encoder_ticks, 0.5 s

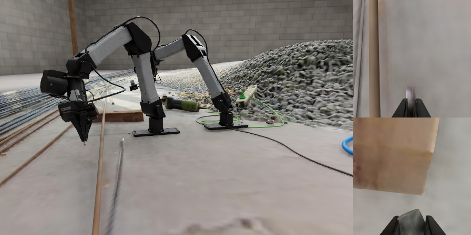R joints 45 121 102 -62 -9 -42, 297 169 90, 1 23 -97, 100 -3 0, 20. L joints 122 104 72 -44 -35 -46, -278 432 87, -59 -13 -80, 7 98 -21, 6. Camera -1052 344 304, 95 -24 -21, -25 -97 -1
2558,3420,3214,1341,1946,1566,20,3432,3228,2864,1547,1654,1526,6

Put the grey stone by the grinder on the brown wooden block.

2632,3596,3488,1232,1944,1568,15,3355,3064,2737,1562,1820,1714,1
